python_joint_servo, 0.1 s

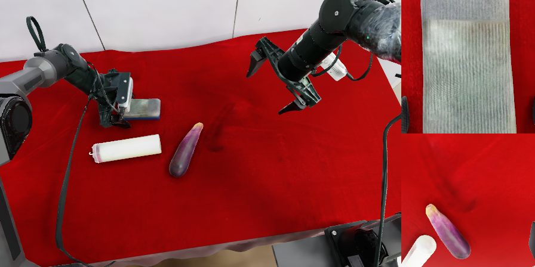R joints 9 96 -71 19 63 59, 325 -182 180, 5 34 -94, -83 -51 -23, 99. L joints -7 136 -94 -29 57 107, 423 153 15, -7 -42 -91, -99 14 1, 88. Camera -4 15 715, 42 -6 -90, -15 -99 0
right.servo_j([0.149, 1.670, -1.241, 0.338, 1.097, 1.031])
right.gripper.move(0.099)
left.servo_j([-0.122, 2.370, -1.638, -0.508, 0.991, 1.870])
left.gripper.move(0.088)

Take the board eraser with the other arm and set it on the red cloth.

right.gripper.move(0.100)
left.servo_j([-0.124, 2.358, -1.641, -0.492, 1.010, 1.851])
left.gripper.move(0.089)
